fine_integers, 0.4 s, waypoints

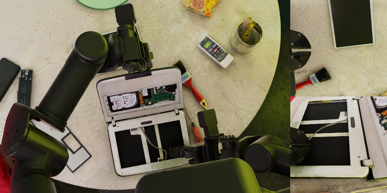R 141 -47 22, 19 55 -82, 0 -83 -56, 2. L 414 -25 140, -1 -17 -99, -9 -98 17, 5. Camera 162 41 1223, 15 -4 -99, -27 -96 0
14080,-4741,2165,-25408,784,-2473,189,41383,-2543,14013,29713,-1375,15,478

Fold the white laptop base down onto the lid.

14048,-5107,1772,-25524,766,-2479,363,37133,-2478,16017,29573,-1592,-260,384
